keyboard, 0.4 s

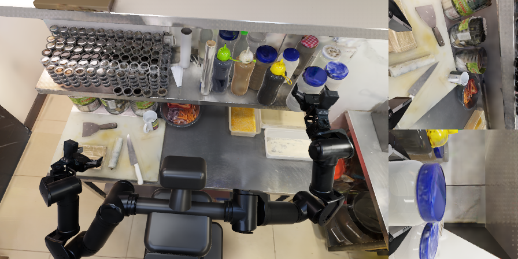R 485 757 643, 6 -2 100, 100 1 -6, 100. L -453 1050 452, 35 60 72, 90 -2 -43, 107. Camera 1275, 2 87 49, 100 -2 0

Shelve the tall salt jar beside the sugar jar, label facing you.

R> a1 f16 w65 e5 x17
